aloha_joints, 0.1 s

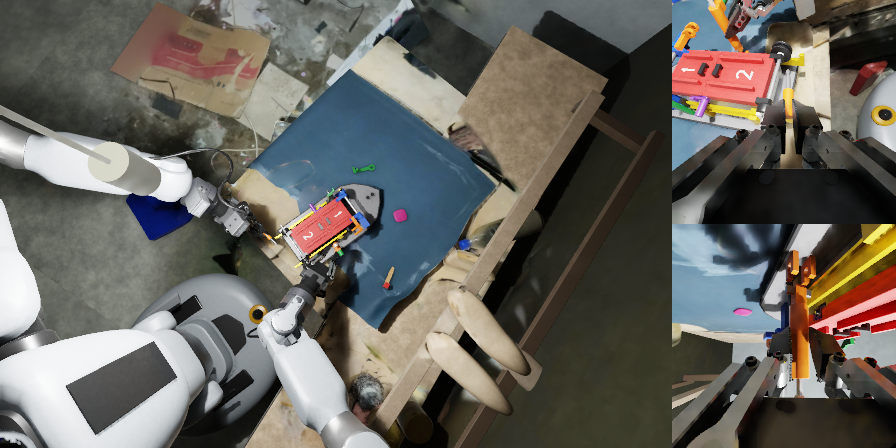R joints 14 65 -99 105 -85 -22 -56, 503 13 84, 77 31 -56, -37 93 1, 18. L joints 8 -11 60 -115 -33 1 24, 364 154 122, 28 -69 -67, -96 -20 -20, 9. Camera 463 -40 1087, 8 11 -99, 81 -59 0
[0.143, -0.189, 1.054, -2.011, -0.580, 0.014, 0.412, 0.09, 0.249, 1.127, -1.731, 1.833, -1.491, -0.380, -0.984, 0.19]

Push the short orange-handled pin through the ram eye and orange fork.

[0.113, -0.262, 1.036, -1.935, -0.550, -0.018, 0.437, 0.00, 0.249, 1.127, -1.731, 1.833, -1.491, -0.380, -0.984, 0.00]
